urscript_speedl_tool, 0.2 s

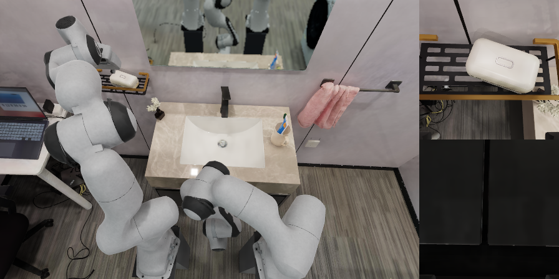R 45 1315 417, 3 20 98, -100 2 3, 73. L -486 750 821, 1 97 23, 100 0 -6, 78. Camera 1136, -1 85 52, 100 1 0

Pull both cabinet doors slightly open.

speedl(in_tool([0.001, -0.002, 0.000, 0.00, 0.02, -0.01]), a=5) # right
rq_move(13) # right
speedl(in_tool([0.000, 0.000, 0.000, -0.01, 0.01, -0.01]), a=5) # left
rq_move(0) # left
